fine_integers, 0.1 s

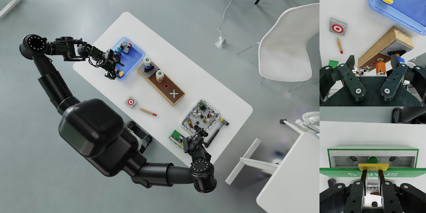R 238 -338 128, -3 0 -100, -4 100 0, 20. L 311 247 188, 26 -49 -83, 89 46 0, 78. Camera 143 -203 1316, 14 11 -98, 65 -76 0
23841,-33783,12809,668,-31074,-26,2033,31148,24706,18849,13486,22306,-4105,7812

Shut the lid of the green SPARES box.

22608,-33826,12018,636,-31002,-7,2024,32285,25870,20494,12767,22365,-4006,7880
